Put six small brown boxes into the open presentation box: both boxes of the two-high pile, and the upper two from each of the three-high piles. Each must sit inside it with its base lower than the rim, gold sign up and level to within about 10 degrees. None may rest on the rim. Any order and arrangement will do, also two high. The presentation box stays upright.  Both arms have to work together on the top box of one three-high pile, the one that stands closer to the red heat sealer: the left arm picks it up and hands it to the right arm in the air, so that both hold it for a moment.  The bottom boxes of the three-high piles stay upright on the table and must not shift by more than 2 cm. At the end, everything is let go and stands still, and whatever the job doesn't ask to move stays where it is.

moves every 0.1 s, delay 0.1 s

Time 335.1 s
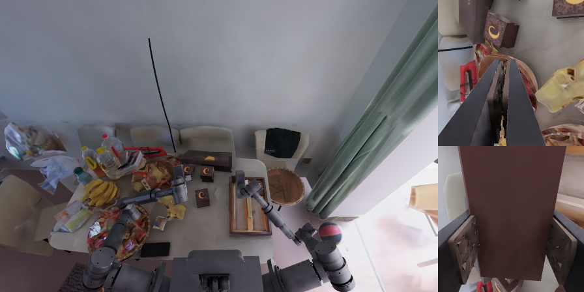C548 R526779432497569573501573431040e597768335 L442741410488582556519557420001e377730365

R503510498e500503495
hold
hold
hold
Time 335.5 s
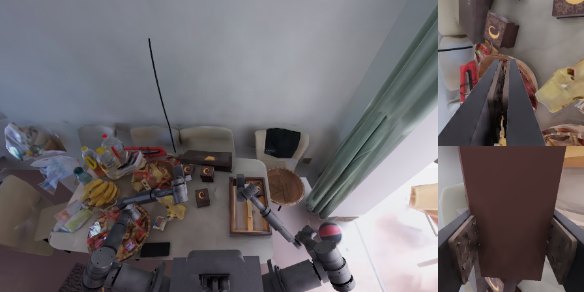C548 R528785431502568573499573432041e597770332 L442742410488582556519557420001e377730365

hold
L500501500e501499501
L502503500499502501500e500499500
L504507501497506503500e499499500
L505511502496509503500e496500499
L507514502495511503500e494500499
L508517502494513504500e493499499
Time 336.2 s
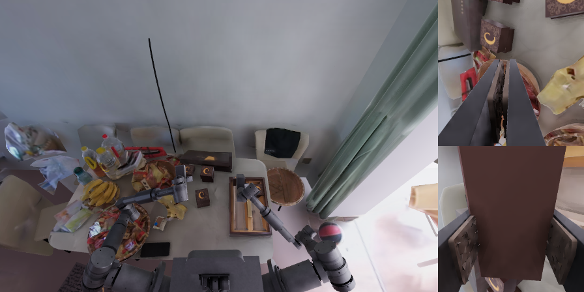C548 R528785431502568573499573432041e597770332 L445745410490584553507554416001e376729365

L509519502493516504500e491499499
L510521502493518504500e490499498
L510523501493519504500e489499498
L511525500492520503500e488499497
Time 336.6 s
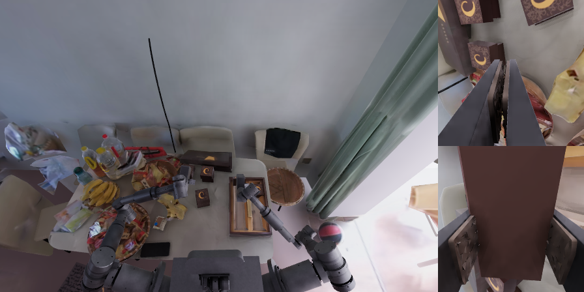C548 R528785431502568573499573432041e597770332 L449753411498589546481545412001e372729364

L512525500492521501500e487499497
L511525499493522500500e486499496
L510525499493522500500e486498496
L511524499494522499500e487497497
